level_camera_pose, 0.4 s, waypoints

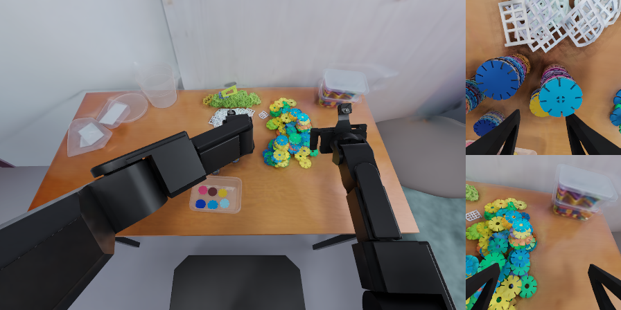R 302 511 386, 10 52 85, 99 -17 -1, 99. L 10 597 353, -2 99 10, 99 0 16, 51. Base. Camera 641, 0 87 50, 100 0 0
R576628346510552585599483499099 L502649338498599510599500516051 B500500500

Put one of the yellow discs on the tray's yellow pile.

L502651338498599510599500516052
